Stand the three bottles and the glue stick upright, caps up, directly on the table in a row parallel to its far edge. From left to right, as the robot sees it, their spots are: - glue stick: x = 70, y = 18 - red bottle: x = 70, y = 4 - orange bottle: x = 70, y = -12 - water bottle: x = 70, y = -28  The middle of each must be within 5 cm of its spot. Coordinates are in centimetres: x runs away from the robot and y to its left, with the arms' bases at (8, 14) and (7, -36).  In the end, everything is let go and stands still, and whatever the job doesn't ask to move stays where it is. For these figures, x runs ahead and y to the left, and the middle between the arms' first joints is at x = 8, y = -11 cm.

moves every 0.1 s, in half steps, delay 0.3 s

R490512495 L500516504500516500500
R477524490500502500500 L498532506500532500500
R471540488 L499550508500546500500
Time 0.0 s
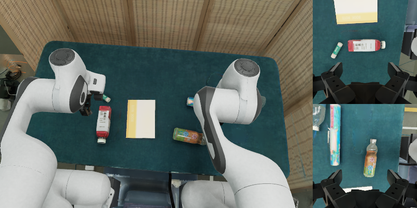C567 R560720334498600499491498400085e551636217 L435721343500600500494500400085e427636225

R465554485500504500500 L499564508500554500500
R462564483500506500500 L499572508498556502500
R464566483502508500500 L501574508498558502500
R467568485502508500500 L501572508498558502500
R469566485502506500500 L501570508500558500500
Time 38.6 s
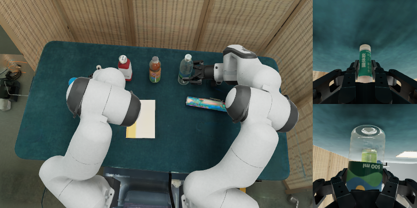C567 R539774411408534517484506401063e582667317 L425783416475574563406499465024e462660319

R496508504504498506490 L494506500
R496508504504498504490 L494506500
R496508504504498504490 L494506500
R496508504504498504490 L494506500
R496508504504498504490 L496506500
R496508504504498504490 L496506498
R496508504504498504490 L498506498
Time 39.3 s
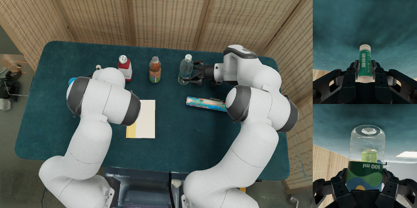C567 R539774411407534517484507401063e582668317 L424783417475573564407500464024e461661319

R496508504504498504490 L498506498
R498504504504498504522 L500502498498498500536
R498502502504498504522 L502498498498498500536
R502500502504498504522 L502496496498498500536
R504498502504498504516 L504492496498500500528
R530482498506498503507 L510472481500500500520
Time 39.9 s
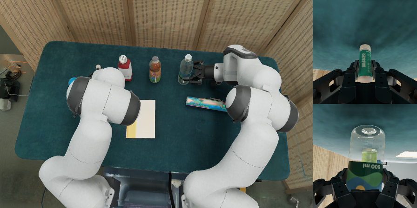C567 R539774411407534517484506401070e582668317 L424783417475573564407500464031e461661320

R554470494506498503500 L517454466500500500512
R589440487506498503500 L526414448
R612416477504496504500 L532376427
R614382471504494504500 L539350409
R580398473502494502500 L533384415494502495500
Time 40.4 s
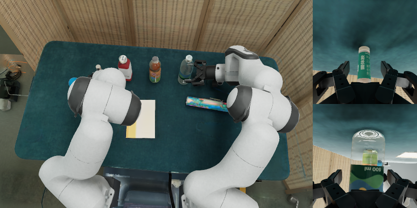C567 R542775411407533518483507402085e583668316 L424783416475573564407499463059e462660318

R566384473 L538392401489502493500
R530416477498494500500 L525434416487502491500e469418390
R510442479496492500500 L516460430487502493500
R498466480496492500500 L514490445487502493500
R494482478496492500500 L507504457488502495500
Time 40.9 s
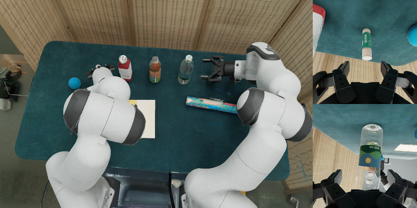C567 R561759409407531520482510402085e588663310 L429760408472569567407499462059e466648301

R494486478496494500500 L503508466490502495500
R494486480496494500500 L504508470490502495500
R495486484 L506506471492502495500
R497486488 L506504475492502497500
R499488492 L507500481496502496500
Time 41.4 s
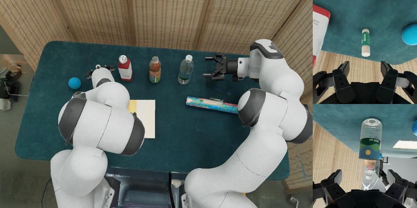C567 R561756408407532518484509402085e588661309 L429758405473571565407499462059e465643294

R500492494 L505498490
R500498494 L504498496
R500500496
hold
L498500504
